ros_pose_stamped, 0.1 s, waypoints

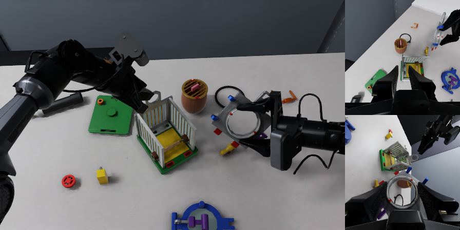R 368 -176 144, 44 81 -39, 55 10 83, 78. L 447 52 191, 33 -57 -75, -87 -50 0, 25. Camera -8 16 719, 59 -4 -81, -6 -100 0
right_pose: {position: {x: 0.3683, y: -0.1759, z: 0.1439}, orientation: {x: 0.381, y: 0.742, z: 0.552, w: 0.016}}
right_gripper: {position: 0.0784}
left_pose: {position: {x: 0.4471, y: 0.0520, z: 0.1912}, orientation: {x: 0.809, y: -0.469, z: 0.307, w: 0.175}}
left_gripper: {position: 0.0246}

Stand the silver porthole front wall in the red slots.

right_pose: {position: {x: 0.3514, y: -0.1414, z: 0.1520}, orientation: {x: 0.246, y: 0.799, z: 0.544, w: 0.067}}
right_gripper: {position: 0.0377}
left_pose: {position: {x: 0.4478, y: 0.0522, z: 0.1916}, orientation: {x: 0.809, y: -0.468, z: 0.311, w: 0.173}}
left_gripper: {position: 0.0248}
